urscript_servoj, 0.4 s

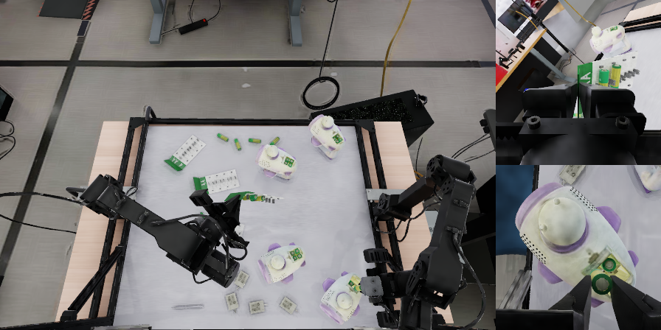R joints 68 87 74 -68 19 63, -251 -299 180, -2 36 -93, 100 6 0, 13. L joints -29 112 108 -75 -74 142, -48 39 313, 81 -52 -26, -56 -55 -62, 1. Camera -287 16 1031, 42 0 -91, 1 -100 1
servoj([1.1898, 1.5206, 1.2973, -1.1925, 0.3296, 1.1017]) # right
rq_move(214) # right
servoj([-0.5119, 1.9615, 1.8803, -1.3068, -1.2952, 2.4782]) # left
rq_move(251) # left

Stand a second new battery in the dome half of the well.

servoj([1.1872, 1.5158, 1.2638, -1.1626, 0.3270, 1.0949]) # right
rq_move(255) # right
rq_move(255) # left
